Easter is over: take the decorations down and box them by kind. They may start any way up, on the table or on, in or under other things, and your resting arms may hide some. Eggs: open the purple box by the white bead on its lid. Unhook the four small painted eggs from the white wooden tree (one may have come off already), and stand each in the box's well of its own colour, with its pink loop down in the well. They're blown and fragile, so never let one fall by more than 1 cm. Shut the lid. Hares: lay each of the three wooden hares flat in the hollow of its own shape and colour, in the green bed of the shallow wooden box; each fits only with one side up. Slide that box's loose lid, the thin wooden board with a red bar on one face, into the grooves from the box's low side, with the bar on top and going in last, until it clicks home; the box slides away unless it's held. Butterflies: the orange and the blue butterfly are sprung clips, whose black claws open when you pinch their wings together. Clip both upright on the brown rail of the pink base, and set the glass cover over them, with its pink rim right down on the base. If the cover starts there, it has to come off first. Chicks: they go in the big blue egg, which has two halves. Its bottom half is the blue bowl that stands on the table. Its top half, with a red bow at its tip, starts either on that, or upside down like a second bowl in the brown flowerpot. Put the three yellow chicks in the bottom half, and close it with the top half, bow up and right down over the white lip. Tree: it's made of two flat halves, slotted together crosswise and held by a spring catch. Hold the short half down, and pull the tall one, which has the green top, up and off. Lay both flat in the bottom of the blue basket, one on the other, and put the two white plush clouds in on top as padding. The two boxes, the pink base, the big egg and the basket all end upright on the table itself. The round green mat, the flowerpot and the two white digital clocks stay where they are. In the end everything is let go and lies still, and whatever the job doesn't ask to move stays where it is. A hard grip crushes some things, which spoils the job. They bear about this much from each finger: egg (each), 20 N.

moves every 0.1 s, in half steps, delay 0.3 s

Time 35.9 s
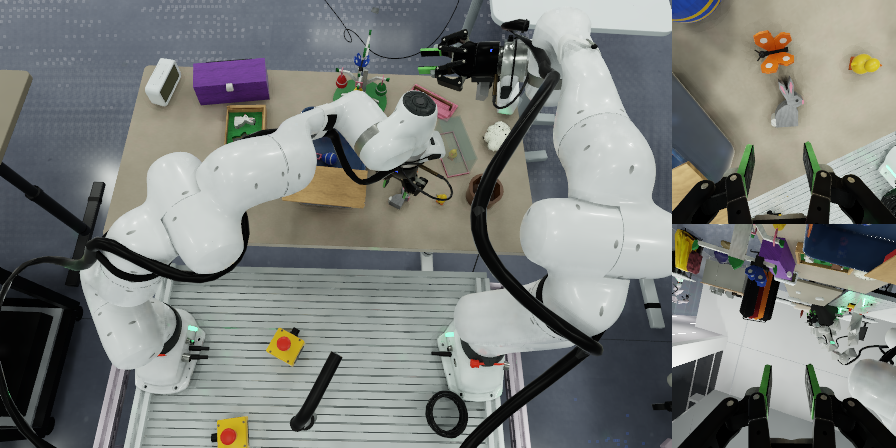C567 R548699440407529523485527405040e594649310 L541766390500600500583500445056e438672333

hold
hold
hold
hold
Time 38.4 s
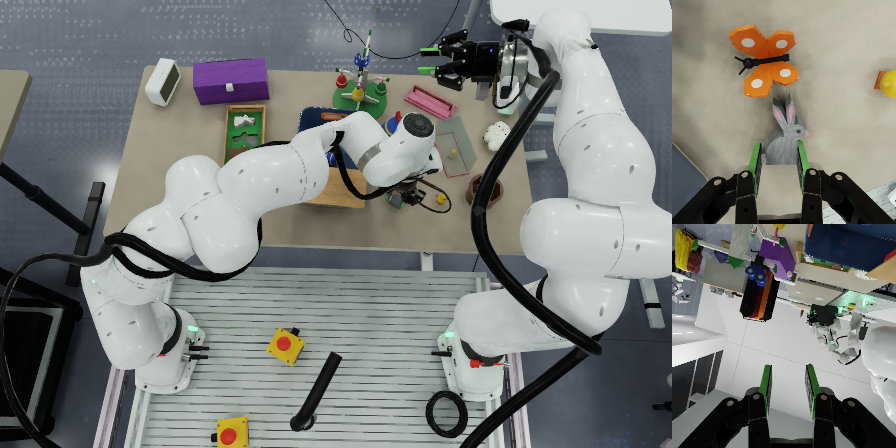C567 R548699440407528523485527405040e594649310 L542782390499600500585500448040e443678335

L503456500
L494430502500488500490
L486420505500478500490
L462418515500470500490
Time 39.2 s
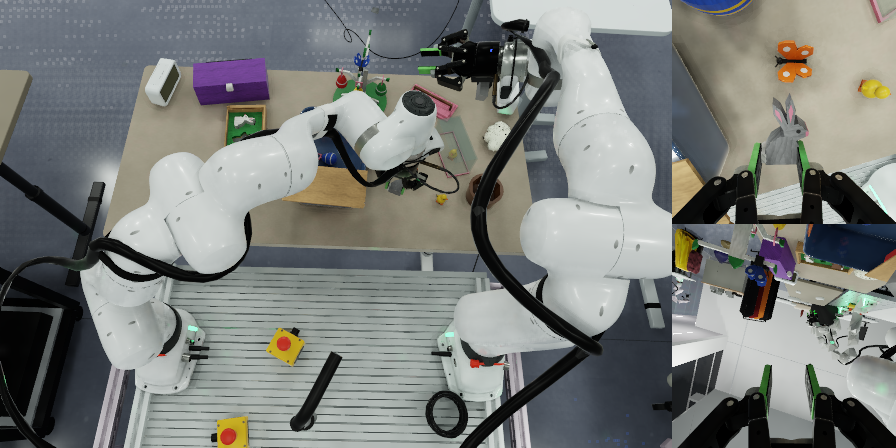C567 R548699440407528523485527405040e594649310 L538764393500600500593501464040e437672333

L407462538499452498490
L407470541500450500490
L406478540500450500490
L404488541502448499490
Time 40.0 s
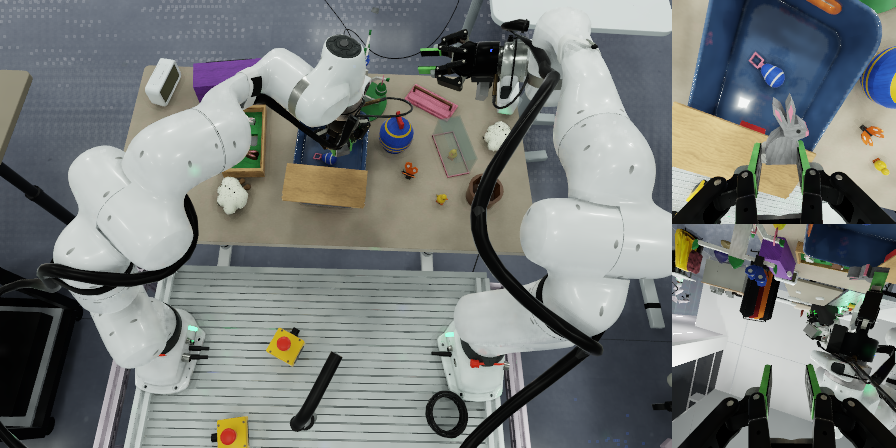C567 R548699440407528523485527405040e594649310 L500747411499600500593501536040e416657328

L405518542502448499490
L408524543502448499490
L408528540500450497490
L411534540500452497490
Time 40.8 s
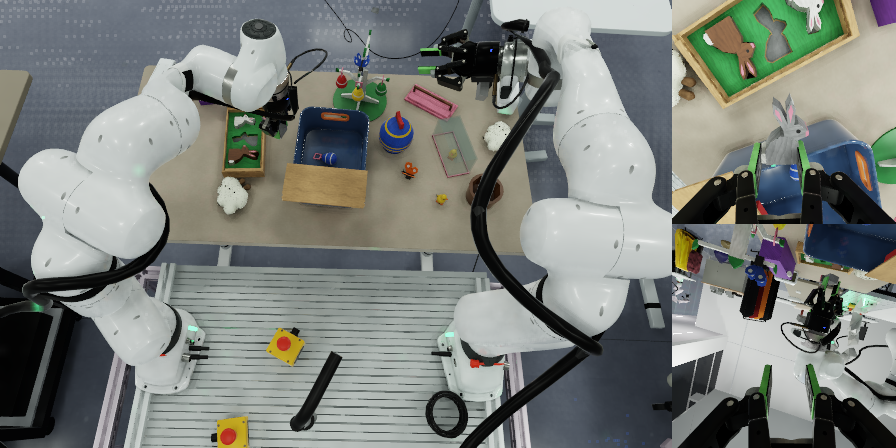C567 R548699440407528523485527405040e594649310 L460755431500600500540500592040e404654329

L440568530500466497490
L464560518500474497490
L482552513500480500490
L500524503500490500490
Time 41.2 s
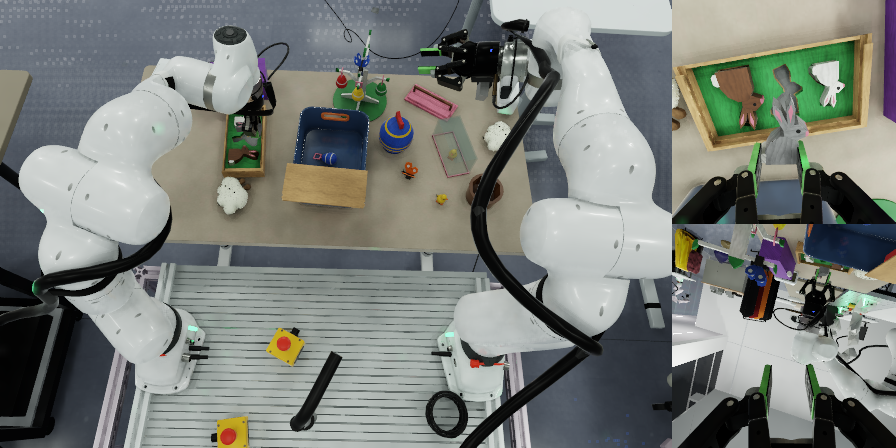C567 R548699440407528523485527405040e594649310 L443767439500600500511500599040e405655333

L500506500
L502494499
L500496497
hold
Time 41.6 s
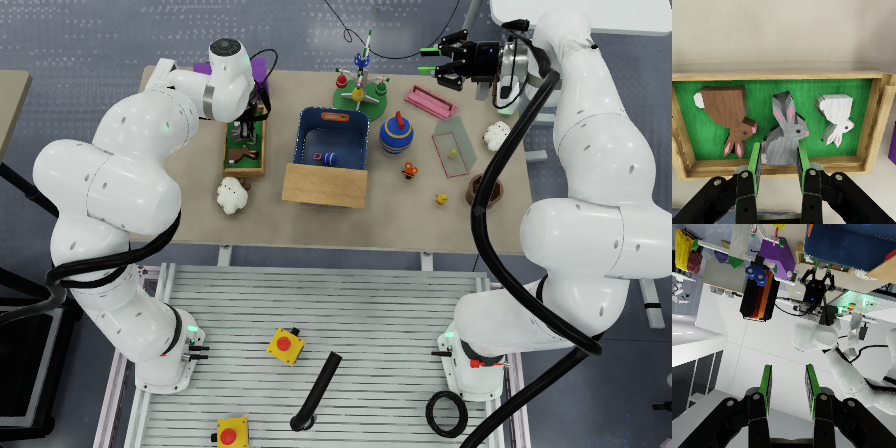C567 R548699440407528523485527405040e594649310 L439776441499600500499500600040e407658337

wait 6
L501502502
L502506503499498498490
L502510503
L501512504499498498490
L501510504
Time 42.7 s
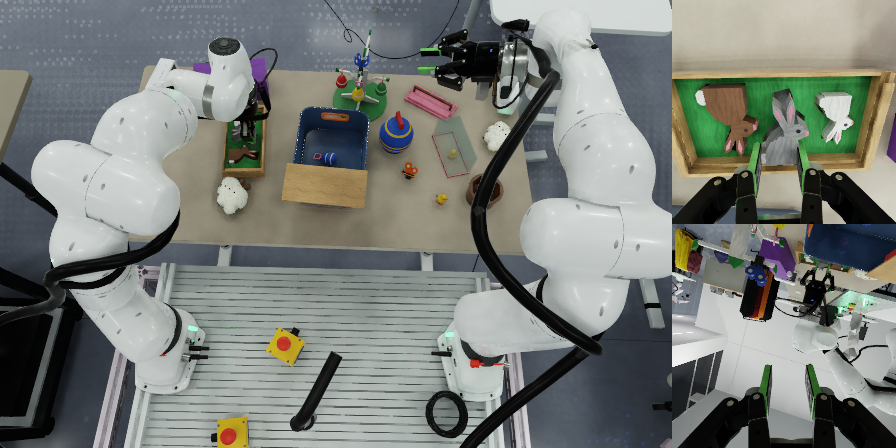C567 R548699440407528523485527405039e594649310 L439776441500600500499500600040e407657337

L501510504
L502512503
L502512503
L501514502
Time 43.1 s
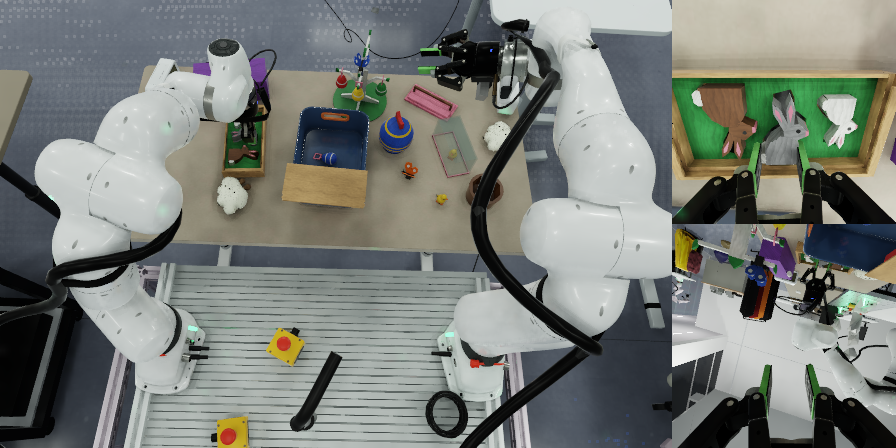C567 R548699440407528523485527405039e594649310 L439778441501600499498501600040e408658338

L500514503
L501512502
L502506503
hold
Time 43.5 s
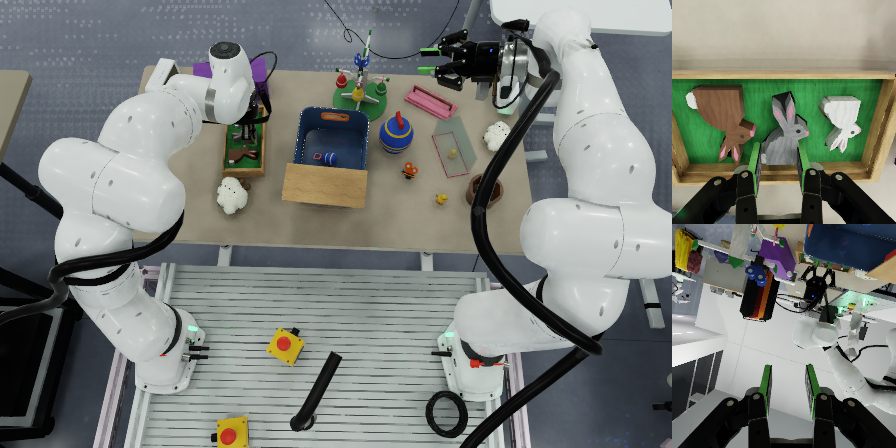C567 R548699440407528523485527405039e594649310 L439780441501600499498501600040e408659338

hold
hold
R503516480486502505484 L500500503500500500514
R506532459472504510484 L500498503500500500508
R497556433460506513487 L500480503500500500508
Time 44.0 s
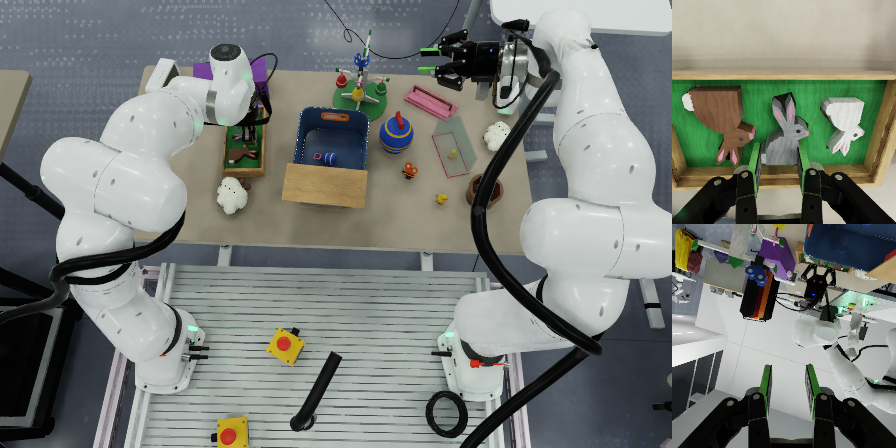C567 R548699440407528523485527405039e594649310 L439781441501600499498501600040e409659339

R484566425451506517500 L500462500
R475576422444506517500 L498452497
R475574427441508517500 L495456496
R475568430440508515500 L496480498
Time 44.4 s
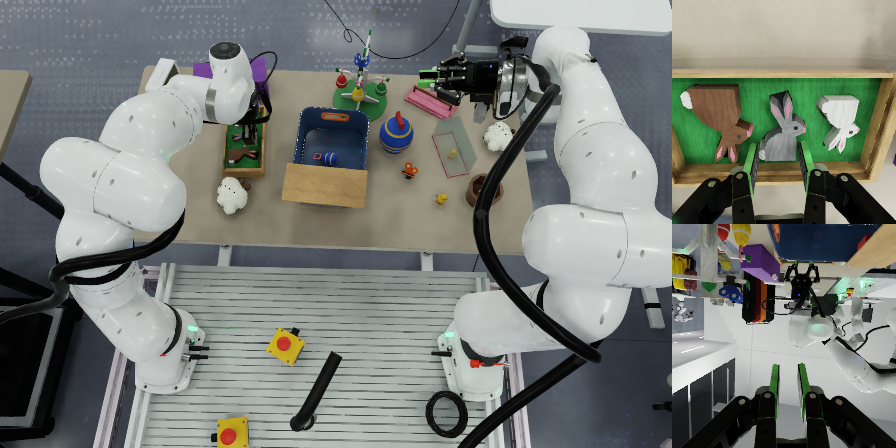C567 R548707430405526519481502402023e594649306 L440779442501600499498501600047e408659338

R472564429440506515500 L499496498
R471566435440504515500
R472566436440504515500
R471568437440502513500
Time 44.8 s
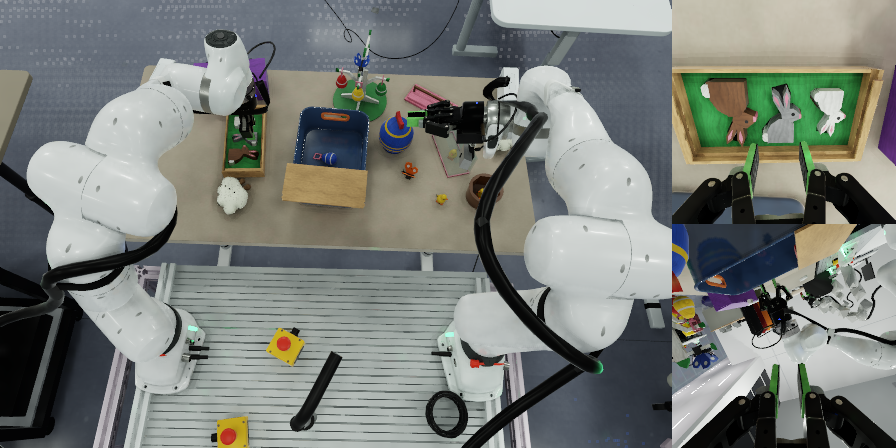C567 R542723414403521513478456413023e594648303 L439772442502600499498501600047e406657336

R470570436439502511500
R467570435439502511500
R466572431439500511500
R464572435443498509500
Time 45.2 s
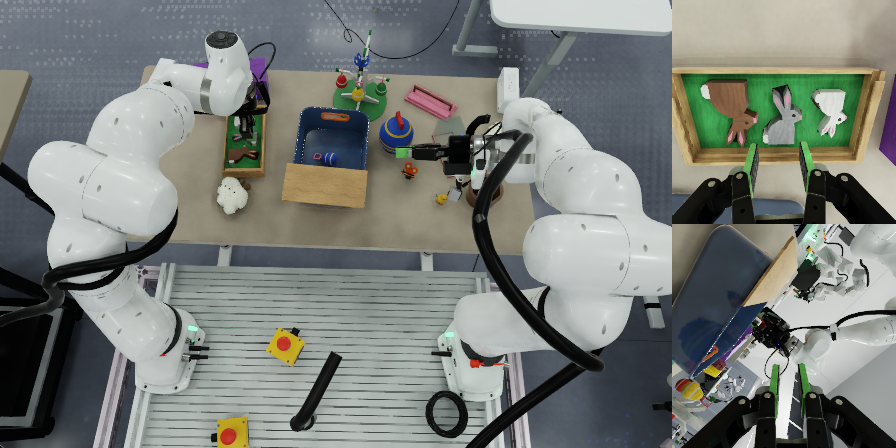C567 R536738400402516507483420442023e593649304 L439772442501600499498501600048e406657336

R462570439446498506500
R461554454459500504500
R464538466471500504500
R480516489486500500500
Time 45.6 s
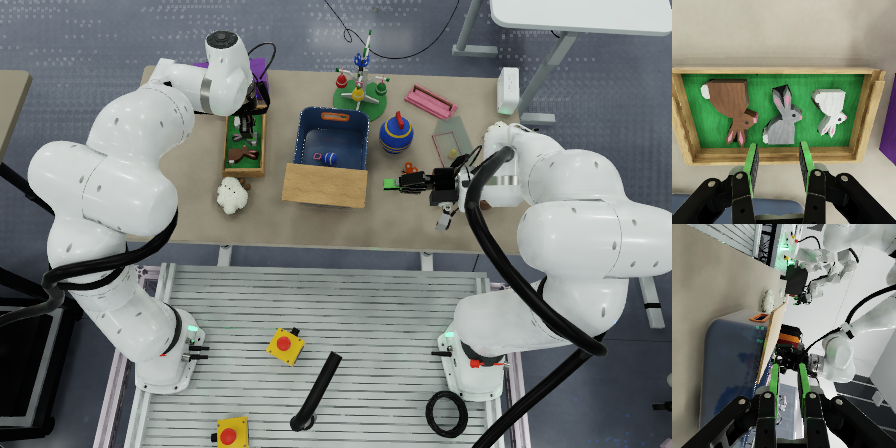C567 R529753385401511501489402483023e592650311 L439772442501600499497501600048e406657336

R494506499
R502500506
hold
hold
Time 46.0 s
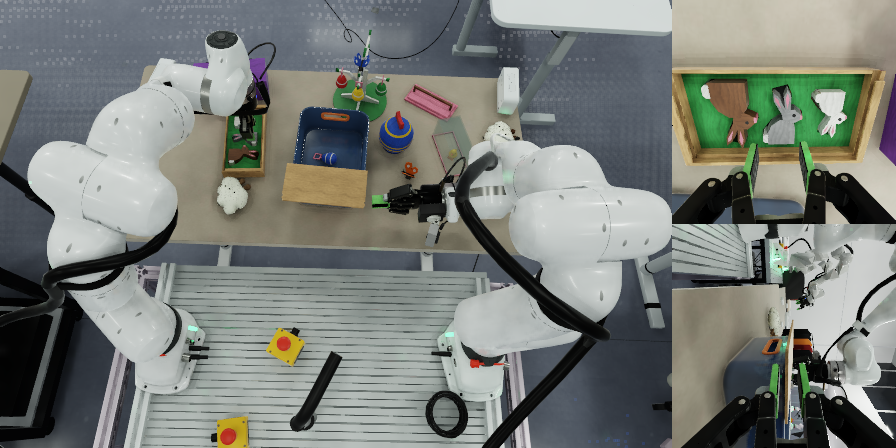C567 R523760379400509499491400501023e591651316 L439772442501600499498501600048e406657336

hold
R480504502
R460506502
R450508501
R458508503
R472504502
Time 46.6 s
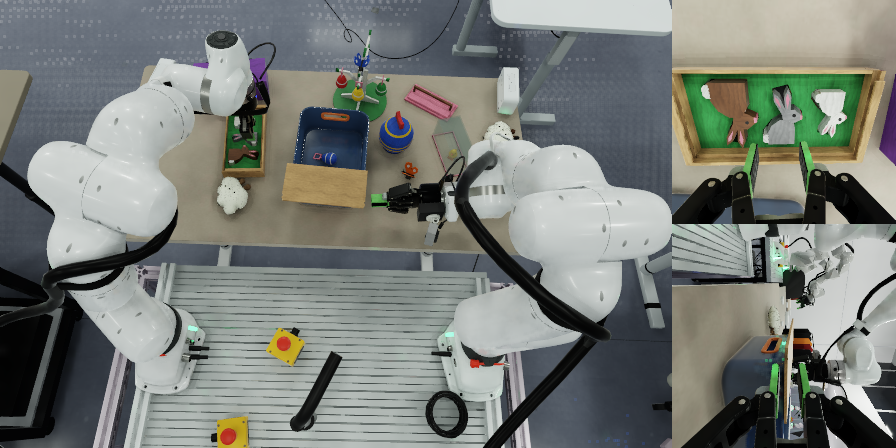C567 R521760379400509499491400501023e591651316 L439772442501600499498501600048e406657336

R476504500
R486504500
R495504503
hold
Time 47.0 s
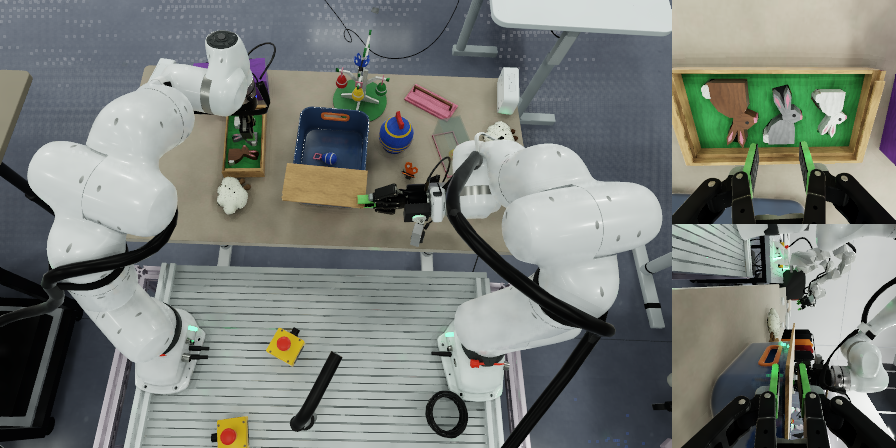C567 R514761379400509498491400501023e588651317 L439772442501600499498501600048e406657336

hold
hold
hold
R500500500498500501477 L499476498493502497484
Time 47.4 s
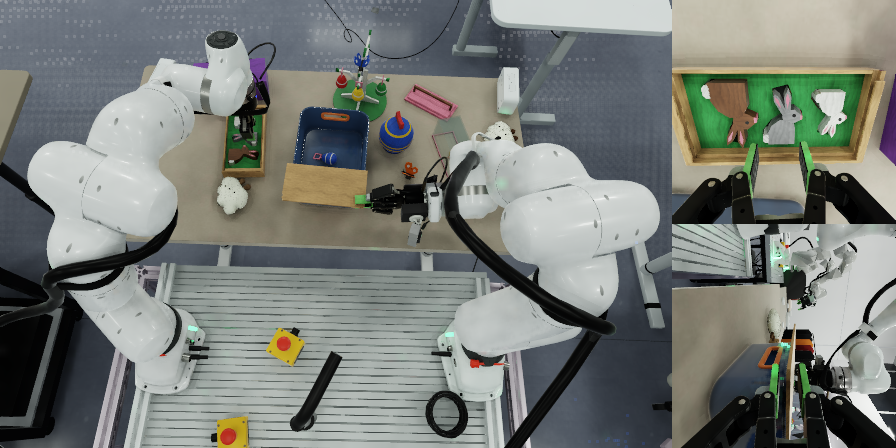C567 R512761379400509499491400501023e588651318 L439772442501600499498501600048e406657336

R500500500498500501477 L500454497488506494484
R500498500500500500480 L500424490478510486487
R500500500500500500490 L501416480472512481500
R502482499499500498494 L501412467464516474500
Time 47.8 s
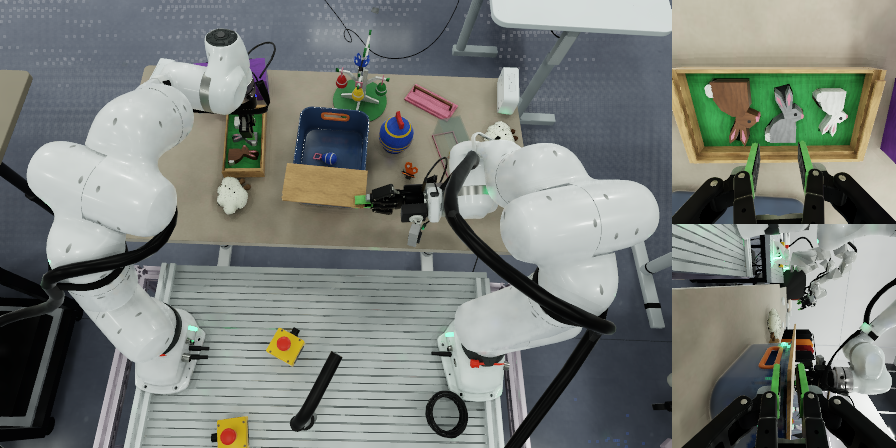C567 R512761379400509499491400501015e588651318 L439769441502600497499503600039e405657336

R502458499499500498494 L504412461462518470500
R502440499500500497494 L504420451461518469500
R499438496 L505424445463518468500
R494456499513498498495 L507434437467516470500
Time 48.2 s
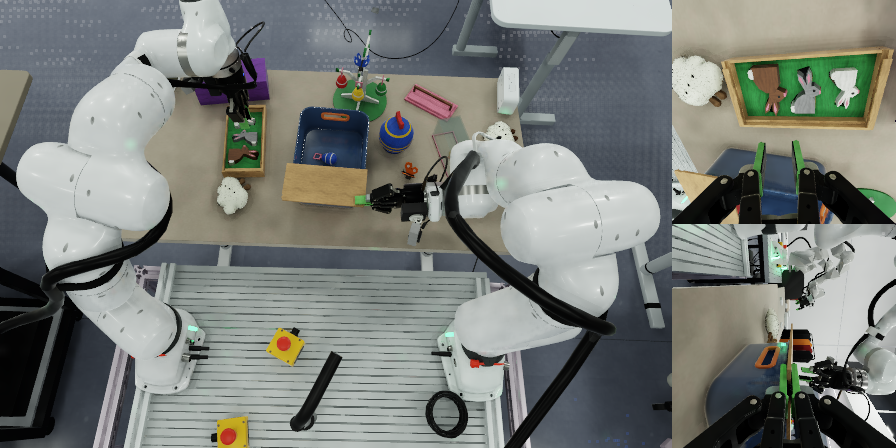C567 R512759380400508499492400501006e588651316 L439751435516595475510524597031e402657337

R491468504528498495495 L505442438472512474500
R482480515546498492495 L512470448481508479500
R474480526556498490495 L513488456486506483500
R470486531558496489495 L508502477493504490500
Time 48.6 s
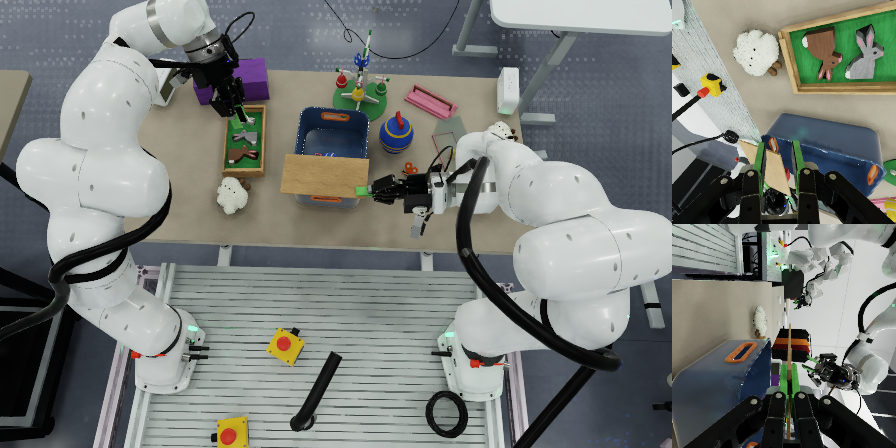C567 R512748380401511499489401494005e589649303 L439736422530580449529544585031e400658341

R470488531560494487495 L504500495
R473490531560494487495 L501498504
R472490530560492487495
R472492530560490485495
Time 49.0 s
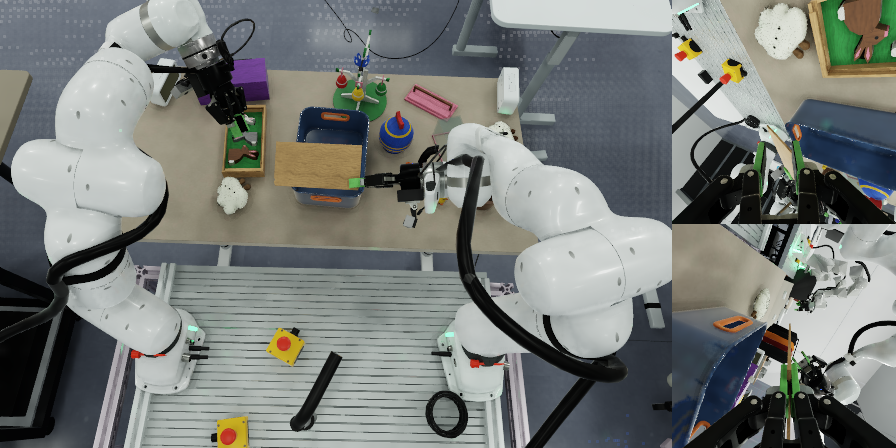C567 R507745386402519502482413454005e588648299 L441734415535572441536548580031e399658341

R472492530560490485495
R470494531557488484495
R472496530557486484495
R473496531557484484495
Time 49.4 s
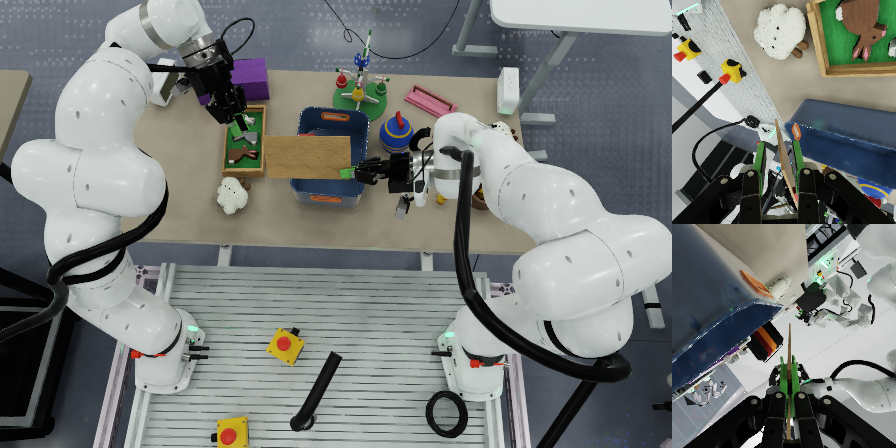C567 R502744392404528507478445419005e587648299 L441734415535572441536548580031e399658341

R472496530556484483495
R472496530556482483495
R470496531557480480495
R471496532555480481495
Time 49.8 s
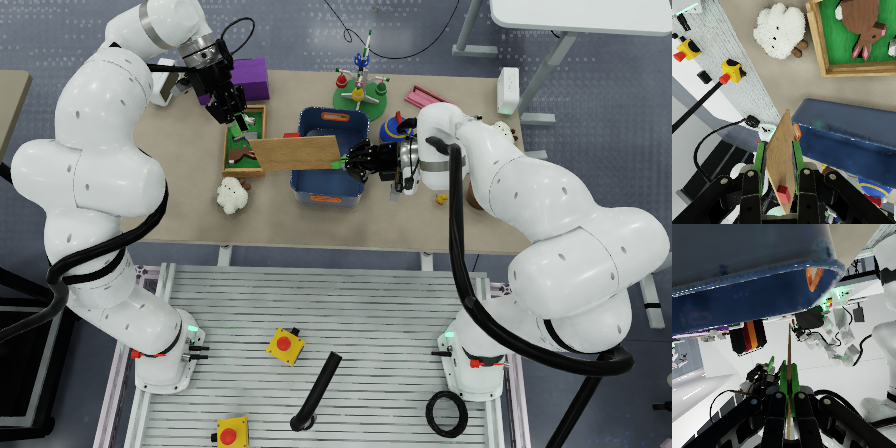C567 R497743398407536511484487402005e585649301 L441734415535572441536548580031e399658341

R471496535554480479495
R469496532554476479495
R468498535553476478495
R464498540551474479495
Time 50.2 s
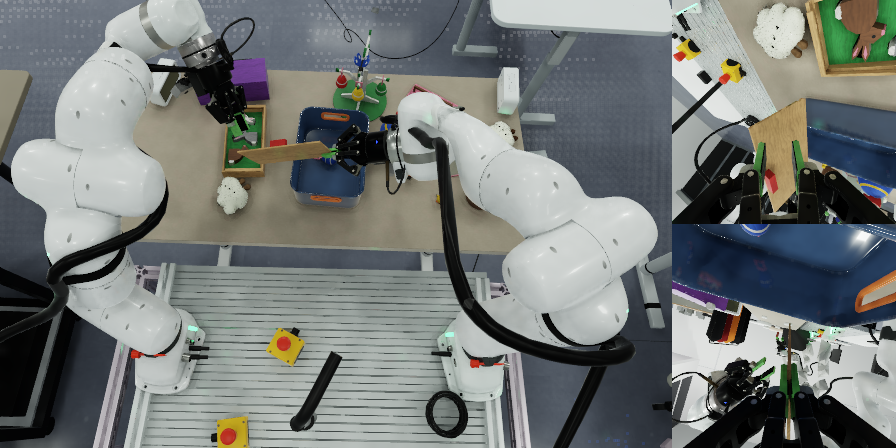C567 R491742405412544515500531405005e583649305 L441734415536572441536548580031e399658341

R463498541550474477495
R451498549539478482495
R444498556528484488495
R444504552513492494495
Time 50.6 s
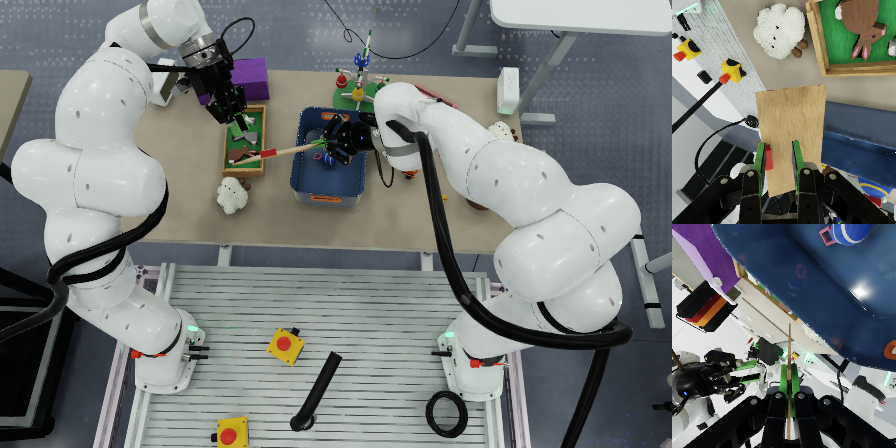C567 R485742412417552518524563426005e581651311 L441734415536572441536548580031e399658341

R451508542
R473504517
R491496504
R503494498
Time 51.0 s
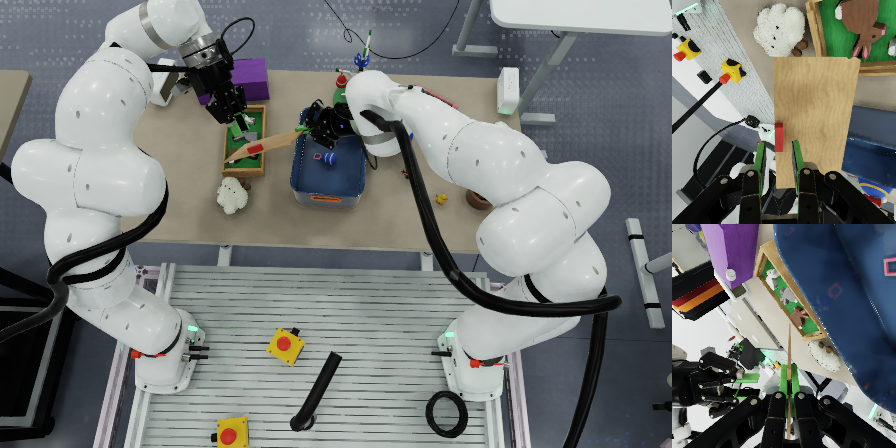C567 R474743423419556519535572440005e576654321 L441734415536572441536548580031e399658341

R502496496
R499498496
R499496498
R499496498
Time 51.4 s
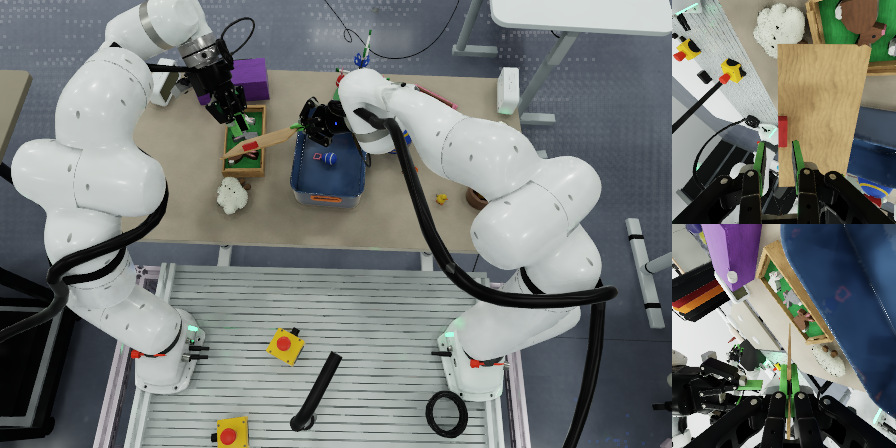C567 R472743424419556520535572440005e575655324 L441734415536572441536548580031e399658341

hold
hold
hold
hold
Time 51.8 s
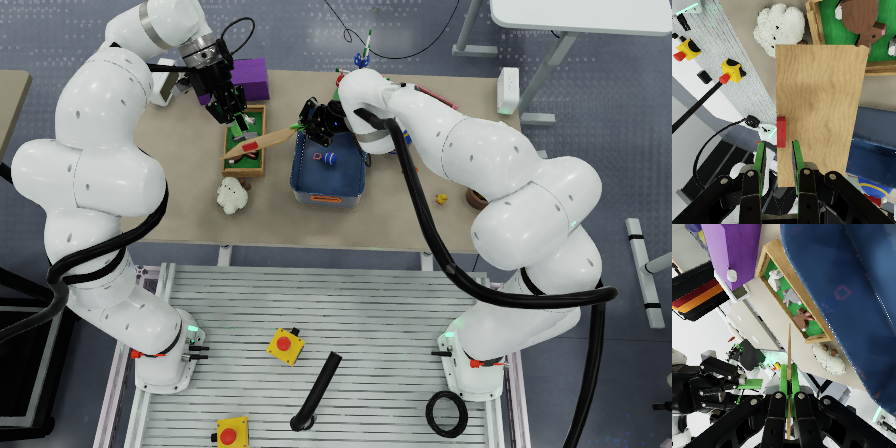C567 R472743424419556519535572440005e575655324 L441734415536572441536548580031e399658341

L509516489499498496500
L518532477497498492500
L520540473498498494500
L517532476
L513518481
L510516483
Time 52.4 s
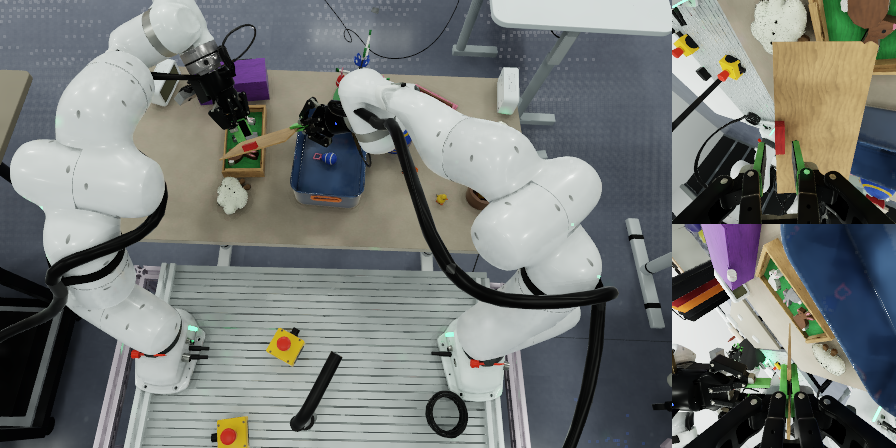C567 R472743424419556519535572440005e575655324 L443738412538570440537548579031e399657340

L504510492
L500504497
hold
hold
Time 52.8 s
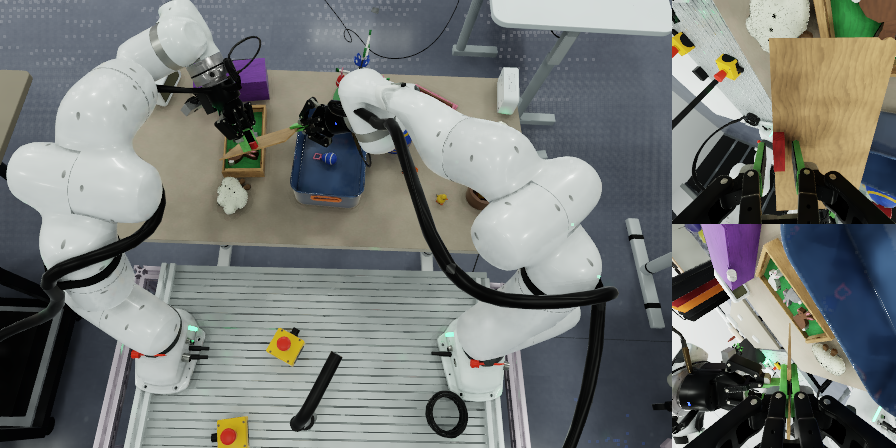C567 R472743424419556519535572440005e575655324 L446742409539570440538548580031e399656338

hold
L500500500500500500469
L500500500500500500469
L500500500500500500472
